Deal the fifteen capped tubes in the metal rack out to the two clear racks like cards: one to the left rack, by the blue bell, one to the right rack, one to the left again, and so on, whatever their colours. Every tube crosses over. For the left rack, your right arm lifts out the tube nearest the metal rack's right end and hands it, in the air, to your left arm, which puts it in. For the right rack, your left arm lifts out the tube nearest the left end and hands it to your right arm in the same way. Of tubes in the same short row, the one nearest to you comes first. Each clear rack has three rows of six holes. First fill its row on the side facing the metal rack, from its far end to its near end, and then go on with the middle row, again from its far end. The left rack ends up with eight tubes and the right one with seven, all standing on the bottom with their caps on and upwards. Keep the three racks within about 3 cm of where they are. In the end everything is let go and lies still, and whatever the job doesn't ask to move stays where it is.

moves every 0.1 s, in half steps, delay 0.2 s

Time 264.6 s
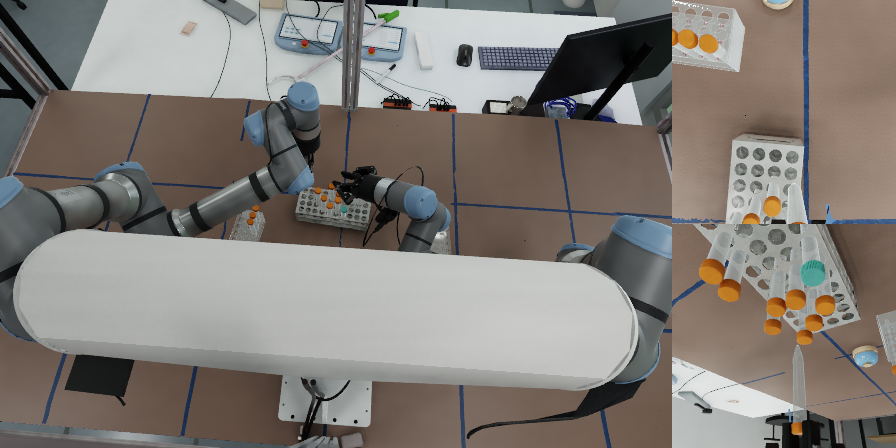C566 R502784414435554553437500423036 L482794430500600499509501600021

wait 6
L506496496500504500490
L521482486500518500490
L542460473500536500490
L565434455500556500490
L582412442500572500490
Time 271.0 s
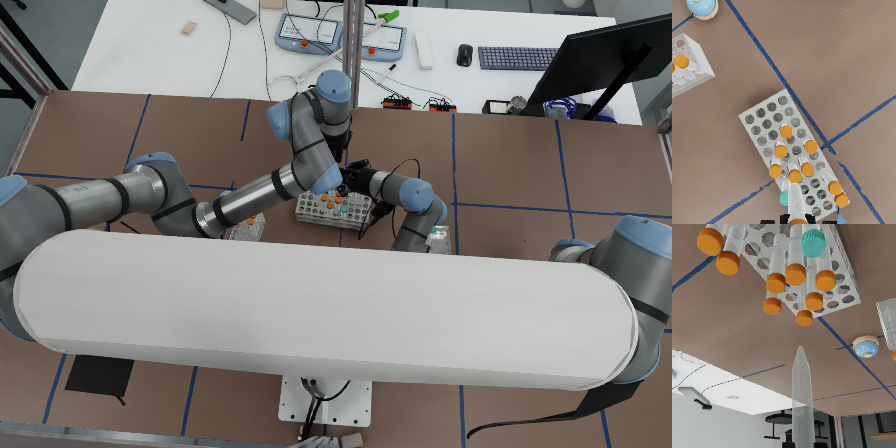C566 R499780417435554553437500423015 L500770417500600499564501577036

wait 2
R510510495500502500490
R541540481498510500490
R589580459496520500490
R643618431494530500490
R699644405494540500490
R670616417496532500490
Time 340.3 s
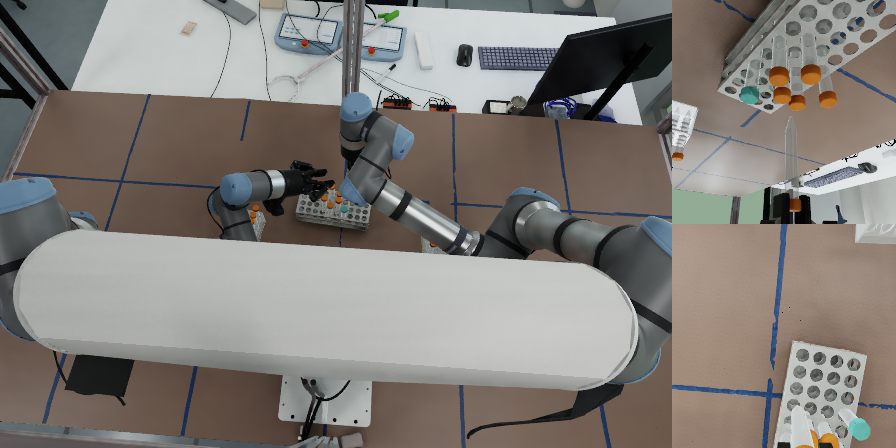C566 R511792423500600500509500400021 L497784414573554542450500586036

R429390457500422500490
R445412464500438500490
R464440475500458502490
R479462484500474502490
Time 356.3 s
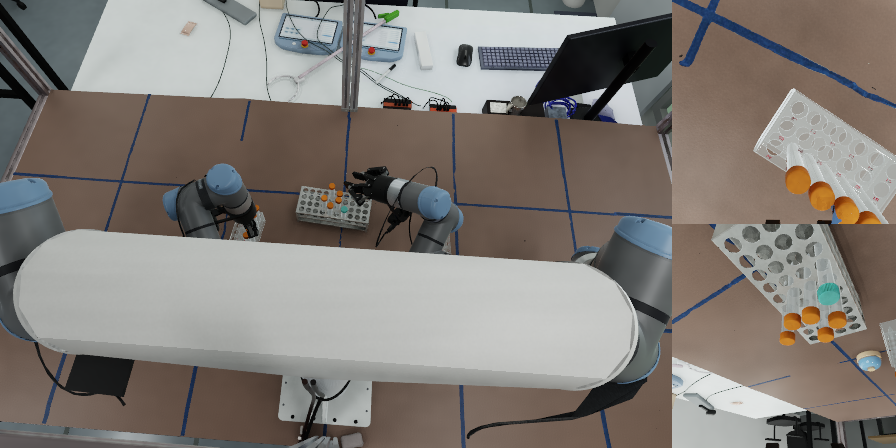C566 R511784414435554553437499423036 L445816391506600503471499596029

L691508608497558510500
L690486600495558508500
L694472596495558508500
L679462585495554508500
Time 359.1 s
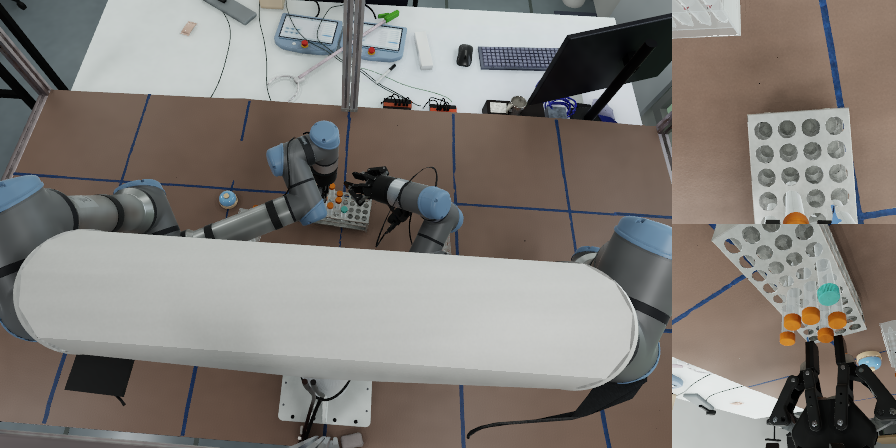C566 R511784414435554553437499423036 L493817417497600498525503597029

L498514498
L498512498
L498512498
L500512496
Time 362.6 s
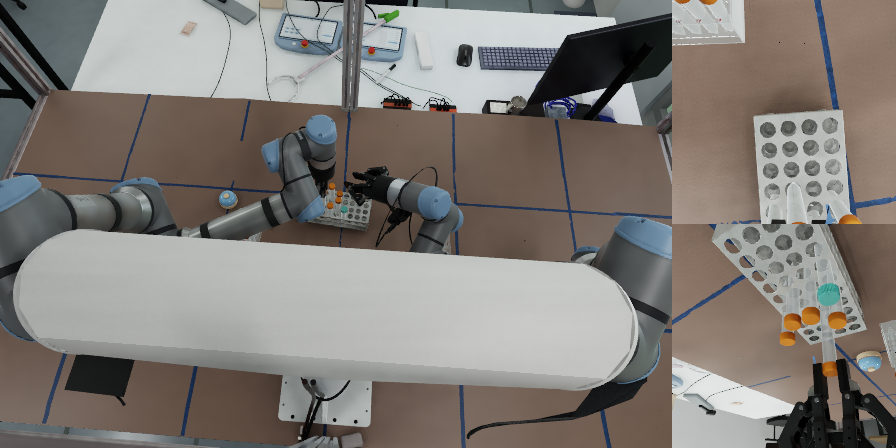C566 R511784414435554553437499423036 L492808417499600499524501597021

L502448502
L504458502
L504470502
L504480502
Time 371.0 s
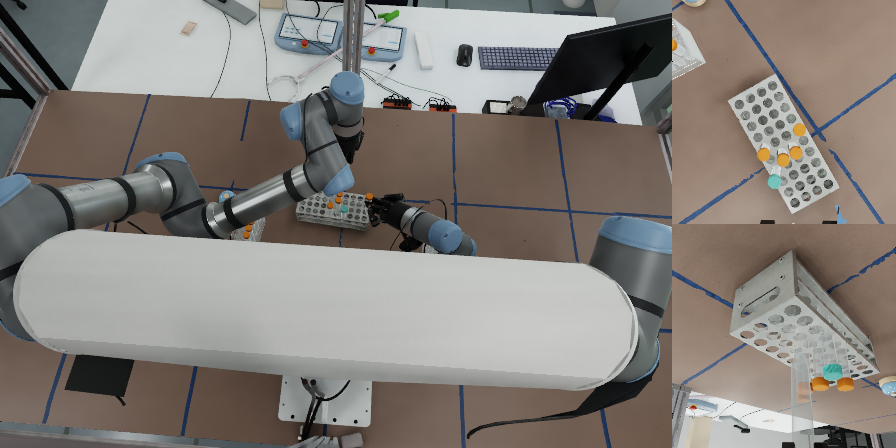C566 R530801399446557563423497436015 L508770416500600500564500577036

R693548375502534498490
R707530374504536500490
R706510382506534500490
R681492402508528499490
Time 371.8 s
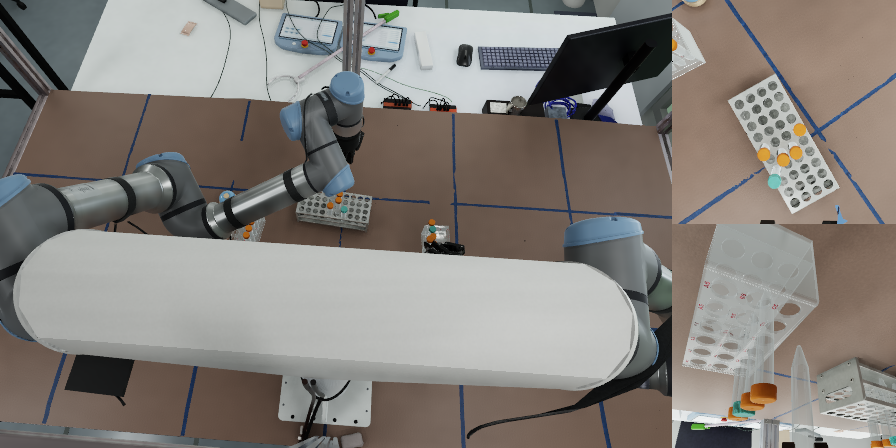C566 R573809373465555576409499458015 L508770416500600500564500577036

R512496493
R506498496
hold
hold
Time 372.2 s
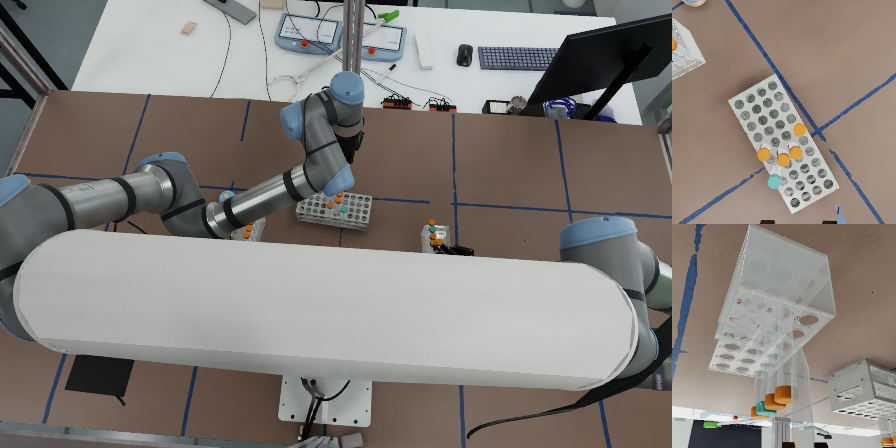C566 R576808371466555577408499460015 L508770416500600500564500577036

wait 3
R500510504 L492506501500490500500
R502520506498500502490 L482514499500478500500
R502530506 L474520498498470496500
R502534506 L466526497495464492500
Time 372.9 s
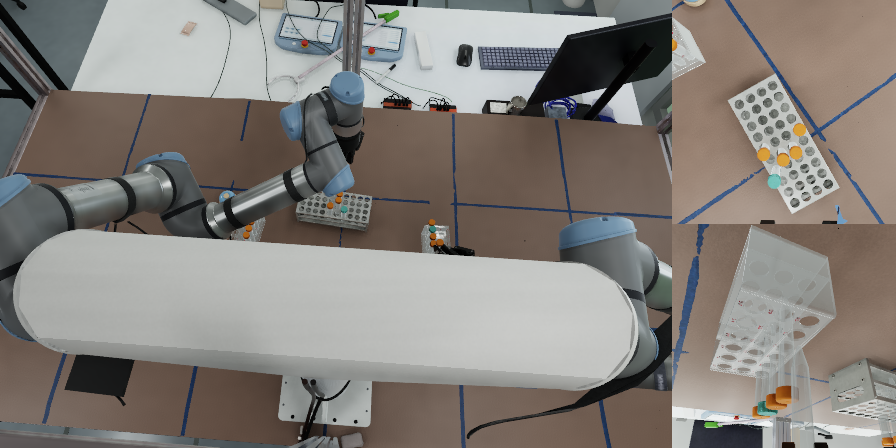C566 R576809371466555576408500460015 L508770416500600500562500578036

R500538504 L463530495491462487500
R500538504 L462530495489464483500
R500538502 L461530493488464479500
R500538502 L461530493488464477500
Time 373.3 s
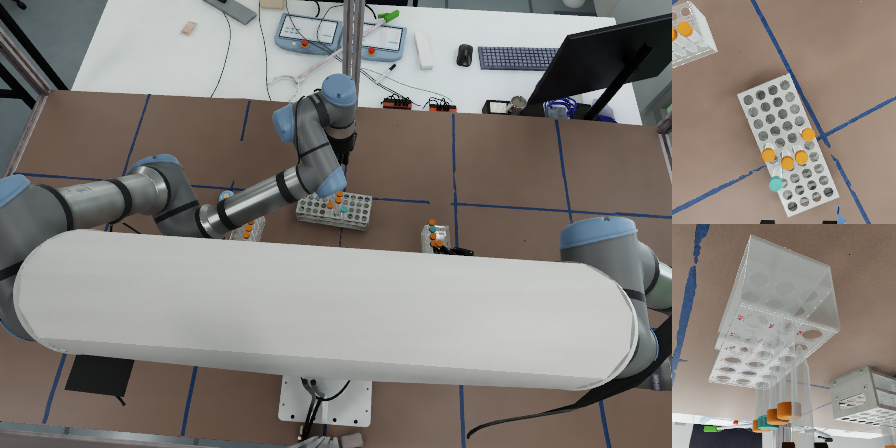C566 R577813371466555576408499460015 L504774416504600498550500587036

R500530502 L471522494491472481500
R498528502 L474522496491474481500
R498528502 L474520496490472479500
R498520500 L480516498493478485500
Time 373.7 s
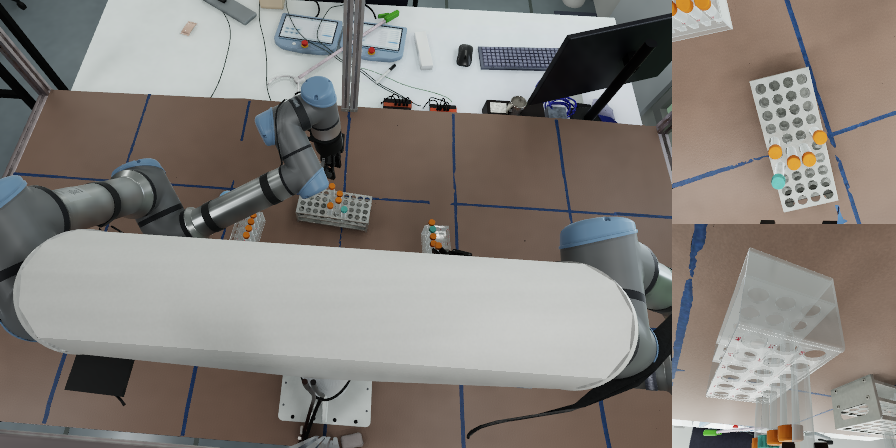C566 R577817371466555576408498460015 L500777415514599494538500593036

R498520500 L480516496492476481500
R498520500 L480516496494474480500
R498516500 L484512497495480484500
R500518500 L482512497494476480500
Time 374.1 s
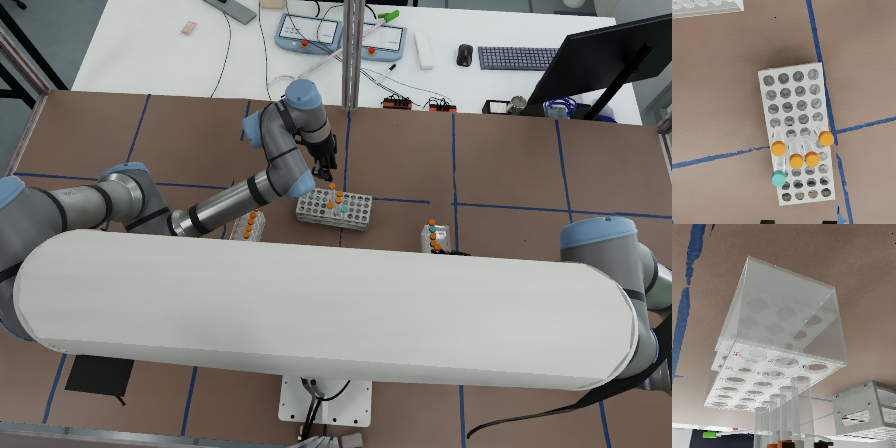C566 R577820371466555576408498460015 L498779415522597493528500596036

R500518500 L482512497494474478500
R500514500 L486510497497478482500
R498514500 L486510497496476480500
R498514502 L486510497496474480500
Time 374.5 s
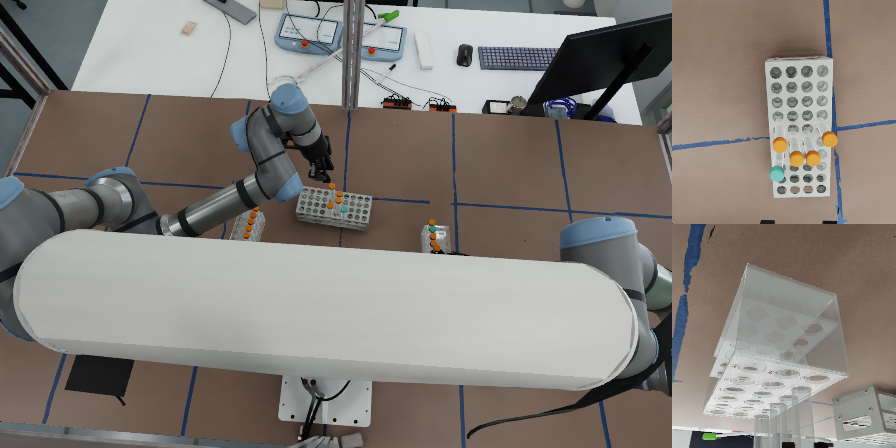C566 R577822371466555576408498460015 L496780415531595494519500598036

R498512502 L488508499497480484500
R498512502 L488508499498476480500
R498512500 L488508499498474478500
R498510500 L490506499499480482500
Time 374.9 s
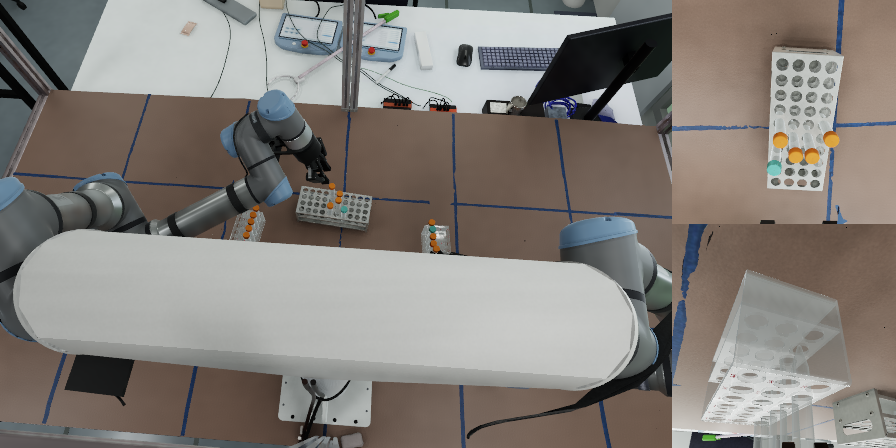C566 R577823371466555576408498460015 L495781414538592496509500600036

R498510500 L490506499498476480500
R498510500 L492508497498474478500
R498508500 L494506496499480484500
R498508502 L494506496500476480500
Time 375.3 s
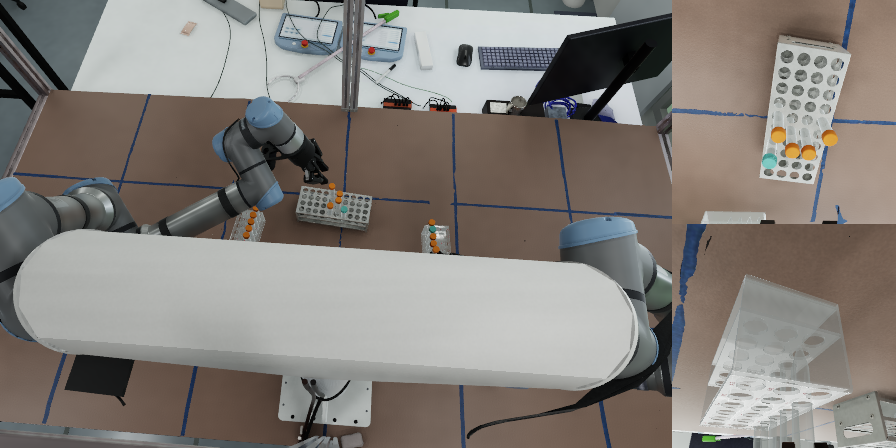C566 R577824371466555576408498460015 L494782415546589500499500600036

R500508502 L494506496502474480500
R500506502 L494506496501480484500
R500506500 L494506496502476480500
R498506500 L494506496502474478500
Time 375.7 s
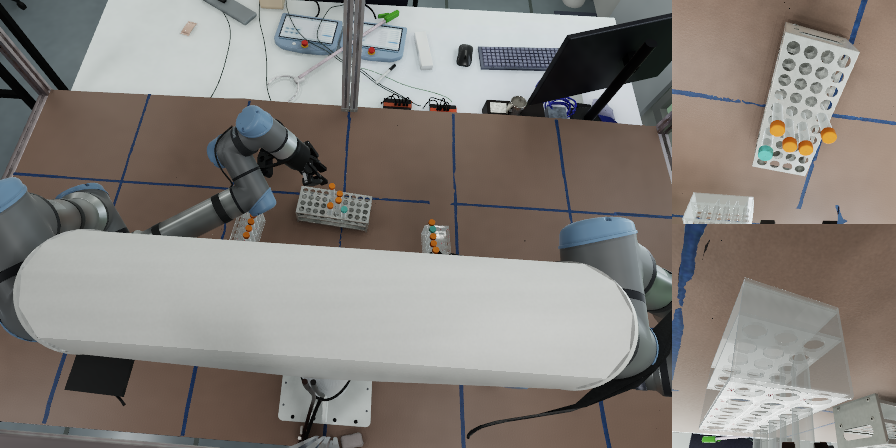C566 R577825371466555576408498460015 L493782415553584506489500599036

R498506500 L496504496503480482500
R498506500 L496504498502476480500
R498506500 L496504498504474480500
R498506502 L494504498506470477500
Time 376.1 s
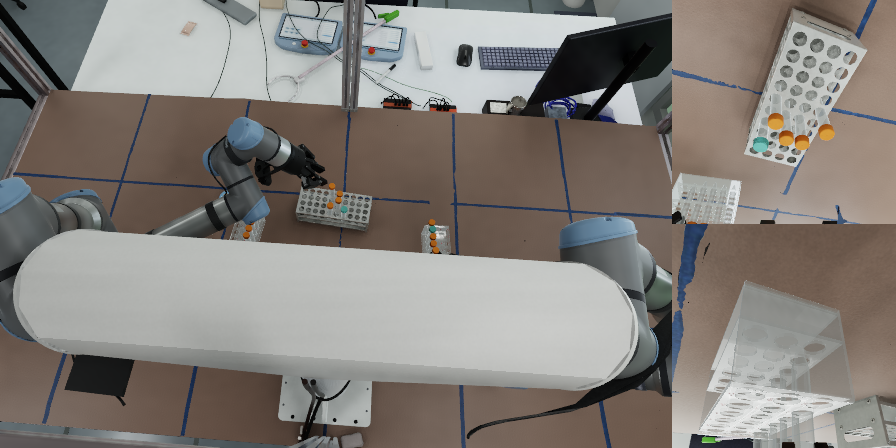C566 R577826371466555576408498460015 L493783415559580512480500598036

R498506502 L494504498506468475500
R498508502500500498490 L494504498508466473500
R498508502 L494504498510466473500
R498508502498500498490 L494504498510466473500
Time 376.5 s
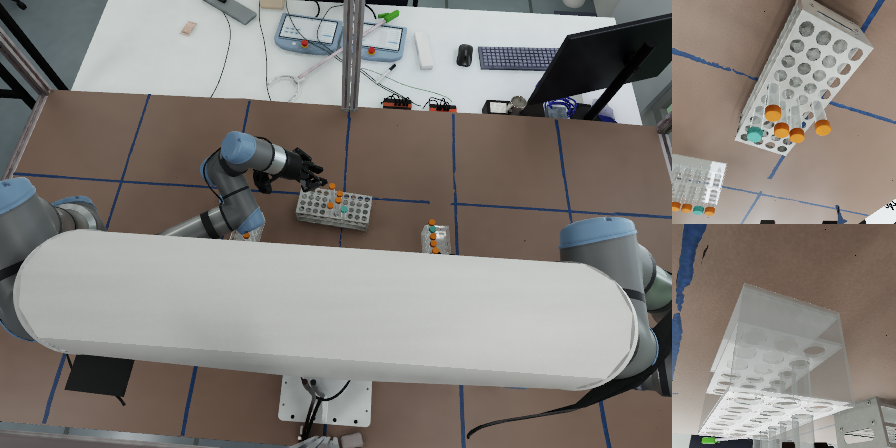C566 R577826371466555576408498460015 L492783415564573522468500595036

R498508502 L494504498512466473500
R498508504498500498490 L492502499514472469500
R498508504 L492502499516478467500
R498506504 L494502496512486473500
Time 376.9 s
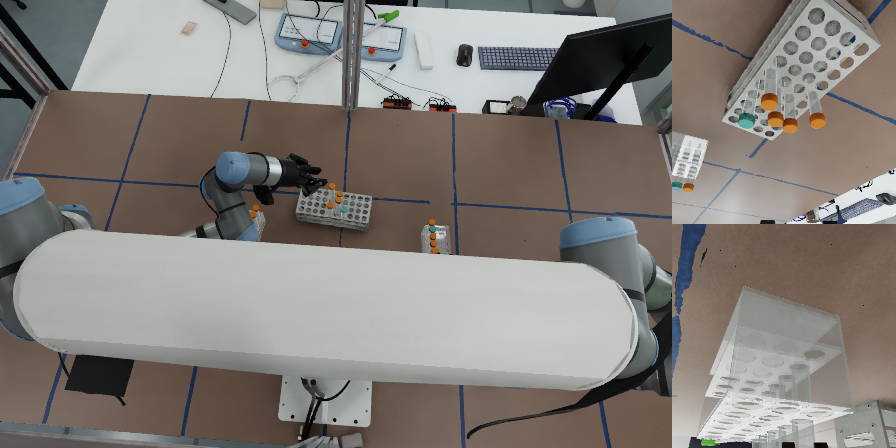C566 R576827371466556576408499460015 L492784415568565535455500589036

R500504502 L494504498509492481500
L496504498505496490500
L498504498
L498504498
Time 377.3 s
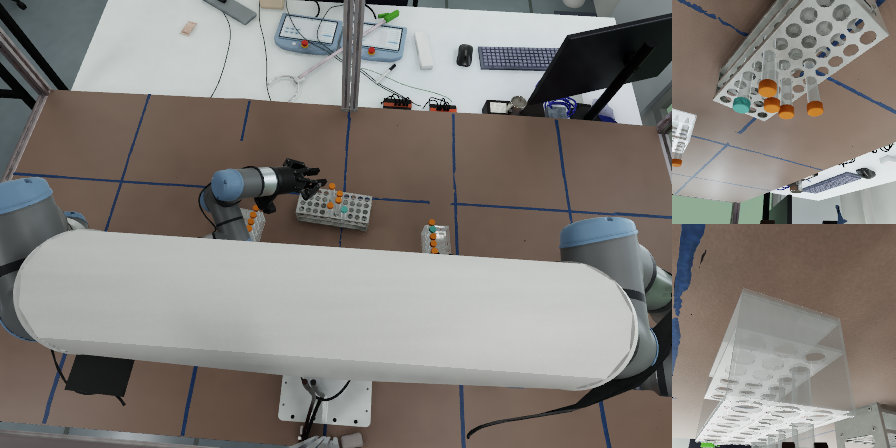C566 R576828372467556575408499460015 L491783415572555542450500587036

L498504498
L498504498
L498504498
hold
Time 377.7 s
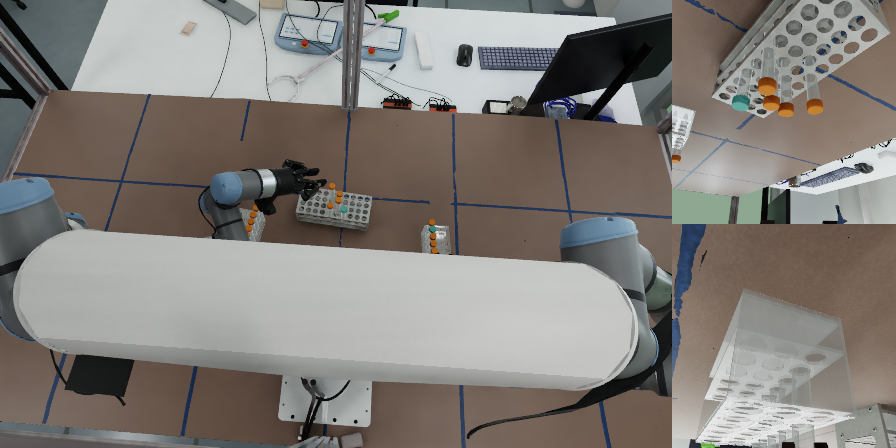C566 R576828372467556576408499460015 L491784415573554542450500586036

hold
hold
hold
hold
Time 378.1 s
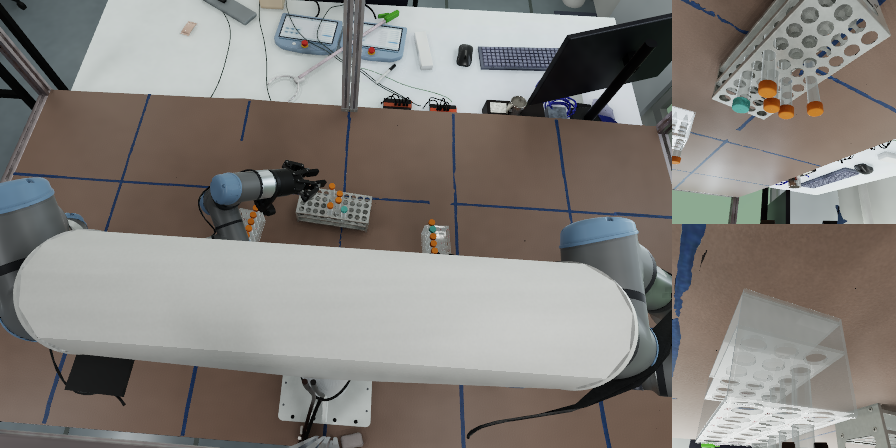C566 R576828372467556576408499460015 L491784415573554542450500586036

R500500500498500500514
R500500500498500500514
R503496490498500500514
R509490481500500498514
R512482475494498496513
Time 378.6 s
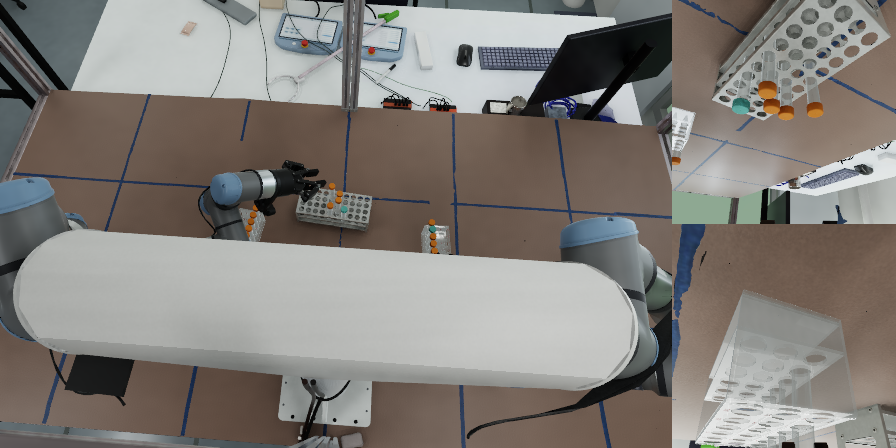C566 R576828372467557575408499460016 L491784415573554542450500586036

R512478471489498493500
R512472473475498488500
R510470477461500483500
R509464483452500480500
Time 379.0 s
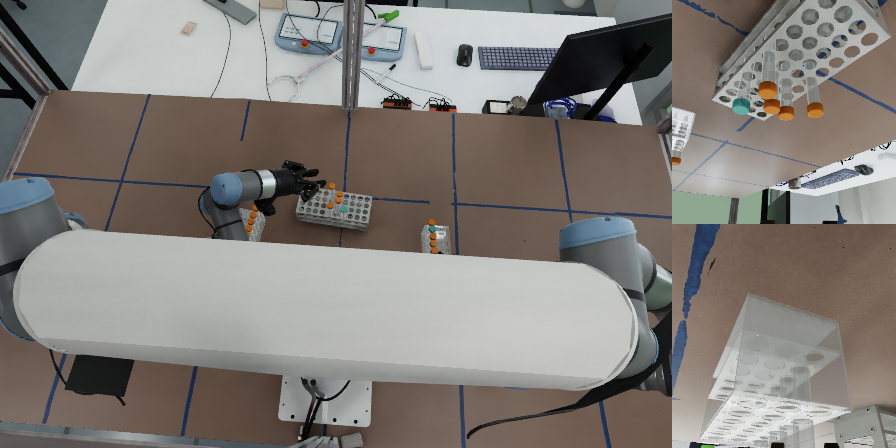C566 R578826369467560573409499460029 L491784415573554542450500586036

R507460489448500476500
R507458491446494474500
R508456493448486474500
R506456496448478474500
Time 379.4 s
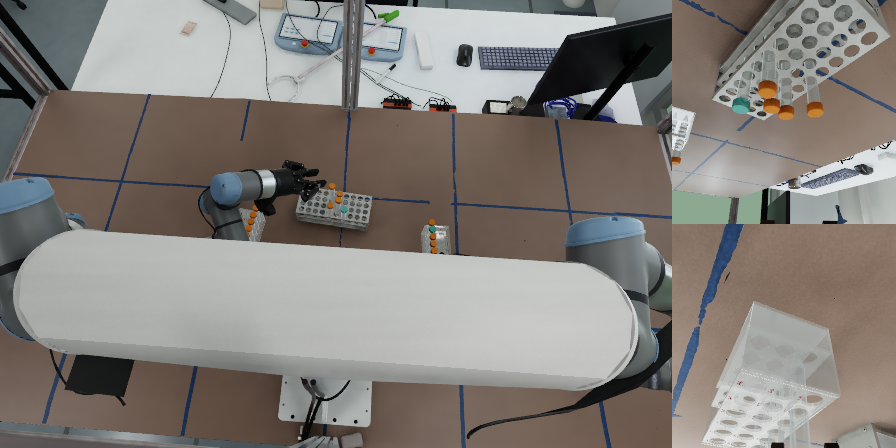C566 R578822367473576559409500459029 L491784415573554542450500586036

R502454496450470474500
R500456498454464473500
R498456498456460473500
R496458500458458471500
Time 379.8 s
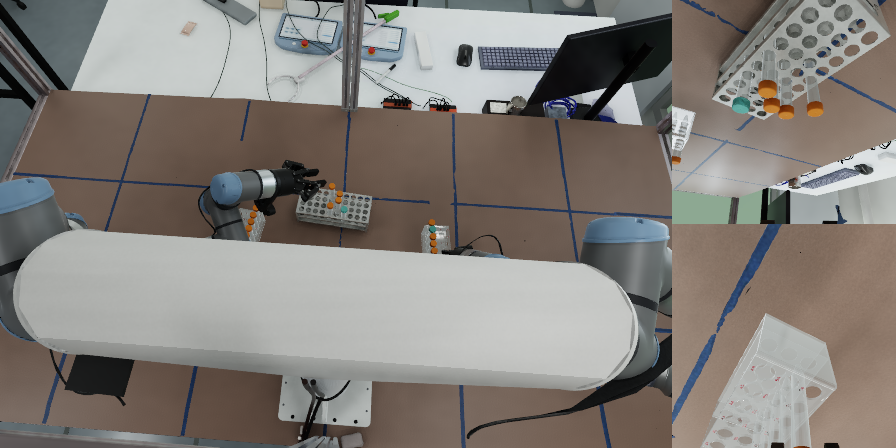C566 R579817367478589539413500451029 L491784415573554542450500586036

R494458500460456471500
R490458503462456469500
R490458503464454469500
R490468503472466476500
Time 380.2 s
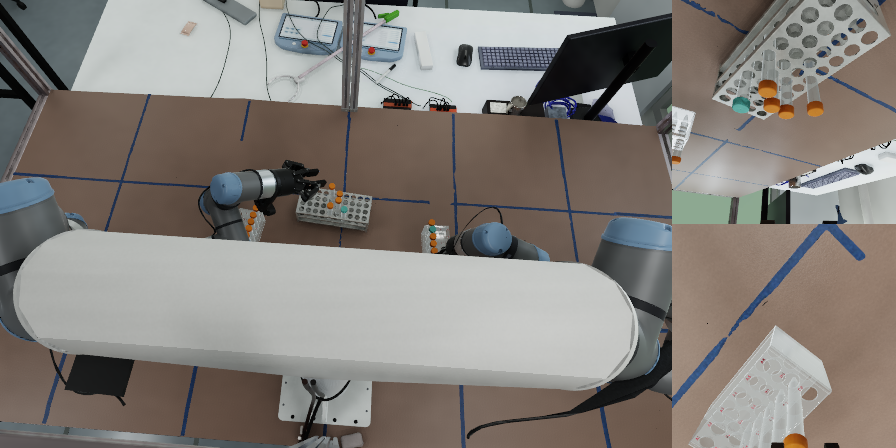C566 R579813367485597519423501436029 L491784415573554542450500586036

R494476500481476483500
R496486500489486491500
R498492500496492496500
R498496500
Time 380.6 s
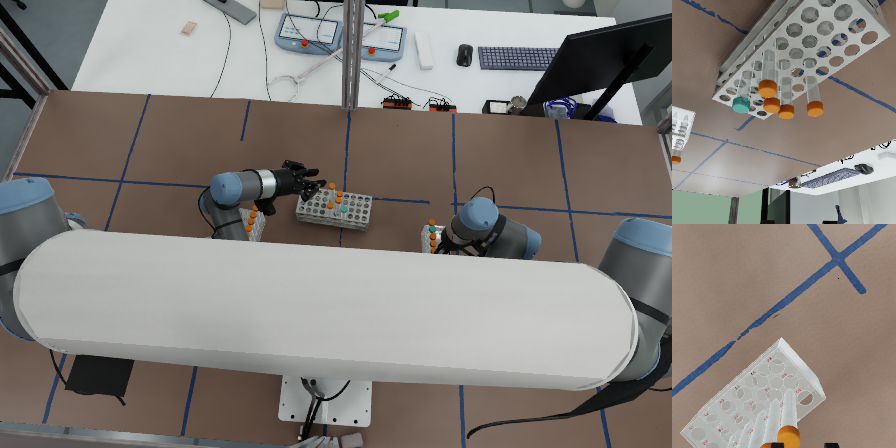C566 R578809367493600507433500426029 L491784415573554542450500586036

hold
hold
hold
hold
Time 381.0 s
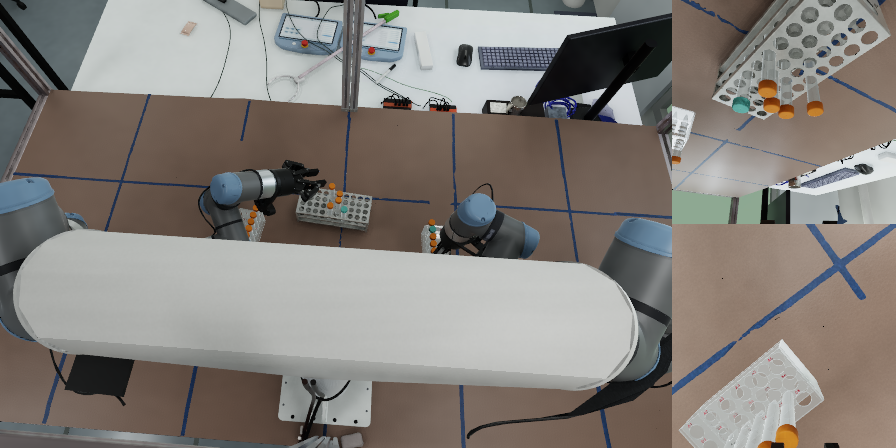C566 R577809367493600506434500425029 L491784415573554542450500586036

hold
R492506507
R472518524500496498500
R440536549500488498500
R400556580500480496500
R356566607500472496500
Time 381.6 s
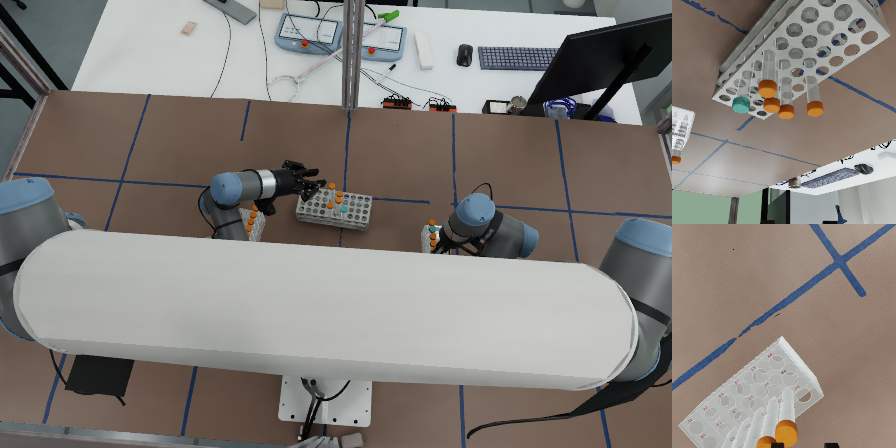C566 R575809369493600506435500424029 L491784415573554542450500586036

R313568629498464494500
R278558641498460494500
R320540610498468496500
R304522609498466496500
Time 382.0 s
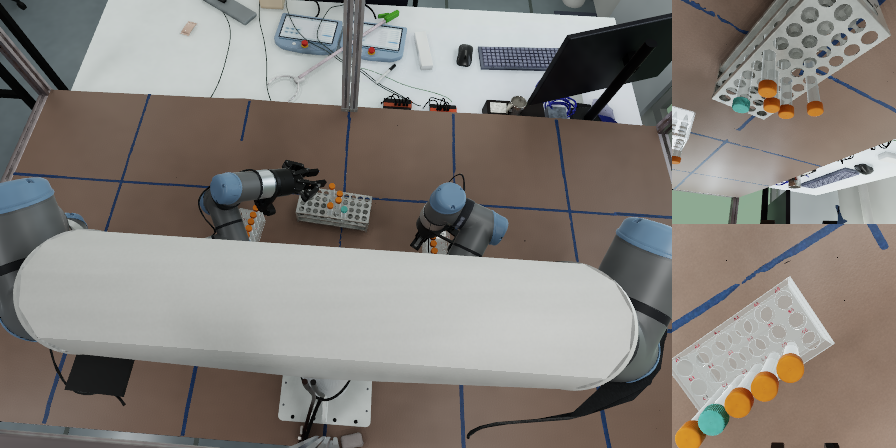C566 R558817382494600505445501416029 L491784415573554542450500586036

R295504606500466496500
R281488605500464496500
R283474597500466496500
R306466581498470496500
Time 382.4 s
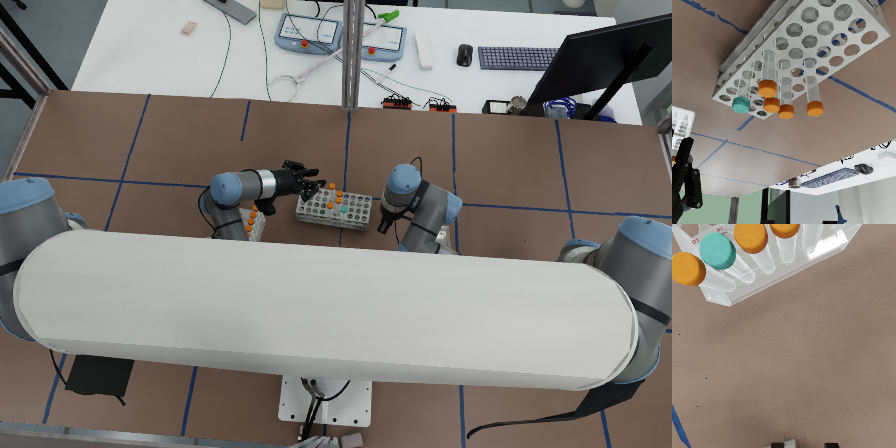C566 R533820396495600504458502409029 L491784415573554542450500586036

R350468560498476496500
R400476536498484496500
R441486519498490498500
R471494508
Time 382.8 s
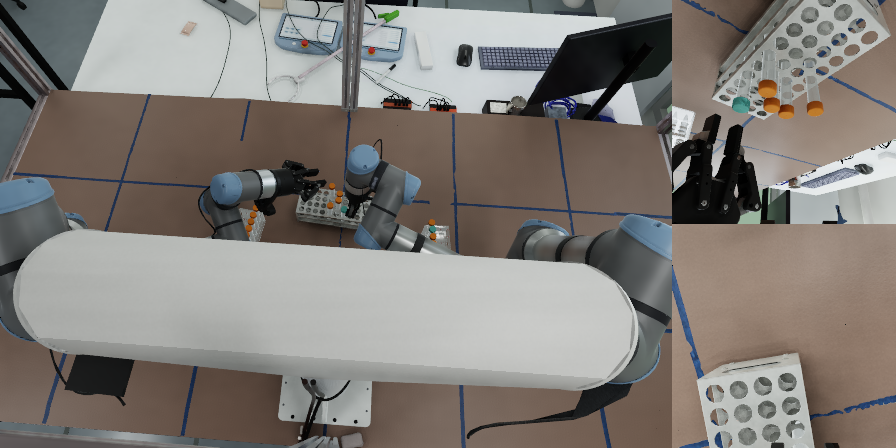C566 R512816406496600503469502405029 L491784415573554542450500586036

R486498501
R494500498
R496502498
hold
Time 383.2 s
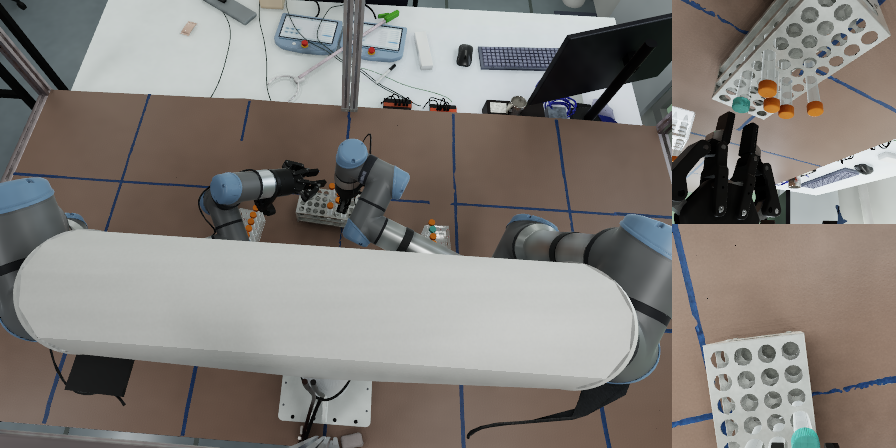C566 R508815407496600503471502404029 L491784415573554542450500586036

hold
hold
hold
hold
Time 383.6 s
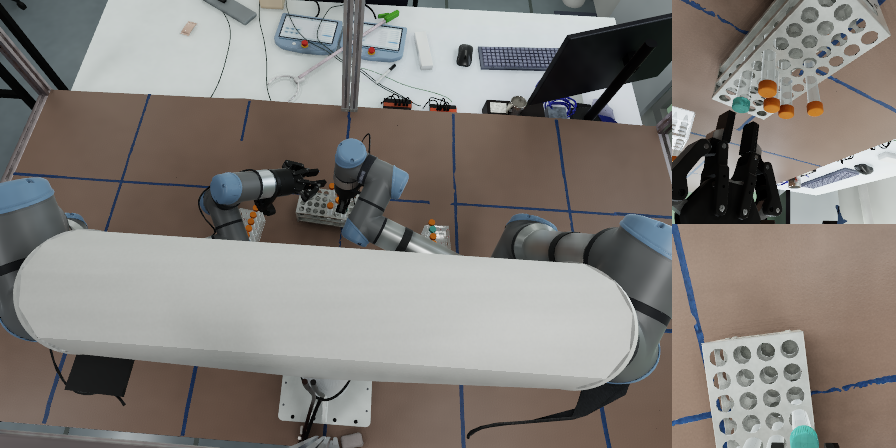C566 R508815406496600502471501404029 L491784415573554542450500586036

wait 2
R502504500
R502508500502502500500
R502512498
R502516498
R504516498
R504516498
R504516500
R502514500
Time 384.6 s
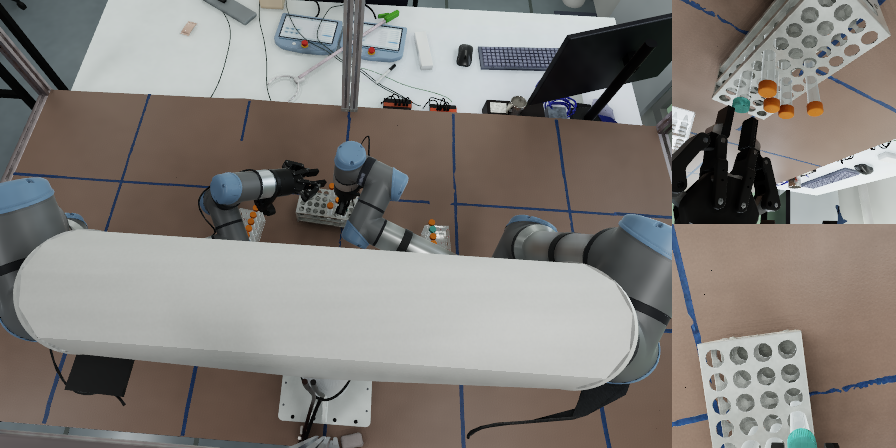C566 R508817406496600503471502404029 L491784415573554542450500586036

R502514502
R502512502
R502512502
R502512502
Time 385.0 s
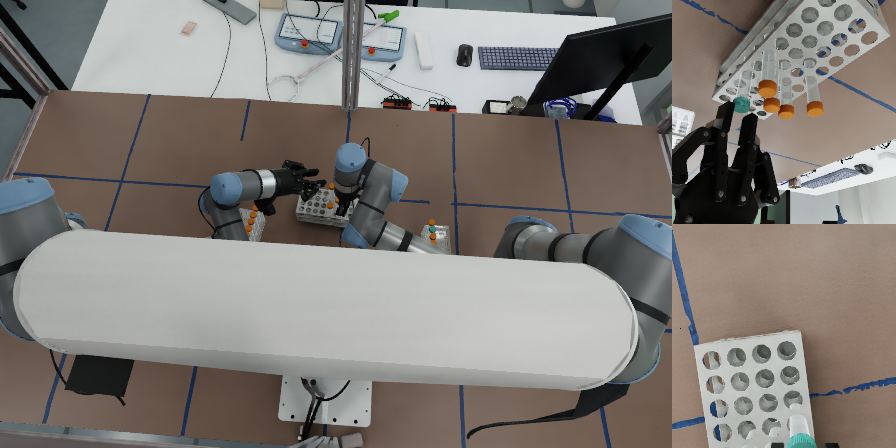C566 R508818406496600503471502404029 L491784415573554542450500586036

R502512500
R502510500
R502510500
R502510500
